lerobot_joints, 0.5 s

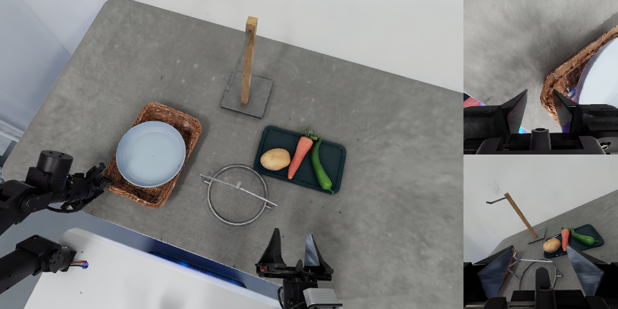R joints 3 9 13 -9 -11 28, 238 -250 202, 96 26 -11, 17 -85 -50, 88. L joints -3 60 32 -40 11 -61, 216 254 53, 33 -21 -92, 76 -51 40, 41. Camera 190 -126 805, 29 9 -95, 31 -95 0
{"right_j1.pos": 3.3, "right_j2.pos": 8.6, "right_j3.pos": 13.0, "right_j4.pos": -8.8, "right_j5.pos": -10.8, "right_j6.pos": 28.3, "right_grip.pos": 100, "left_j1.pos": -2.8, "left_j2.pos": 59.7, "left_j3.pos": 31.8, "left_j4.pos": -40.0, "left_j5.pos": 11.0, "left_j6.pos": -61.0, "left_grip.pos": 47}

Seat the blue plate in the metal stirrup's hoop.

{"right_j1.pos": 3.3, "right_j2.pos": 8.6, "right_j3.pos": 13.0, "right_j4.pos": -8.8, "right_j5.pos": -10.8, "right_j6.pos": 28.3, "right_grip.pos": 100, "left_j1.pos": -2.6, "left_j2.pos": 59.7, "left_j3.pos": 31.8, "left_j4.pos": -39.8, "left_j5.pos": 12.0, "left_j6.pos": -60.4, "left_grip.pos": 46}
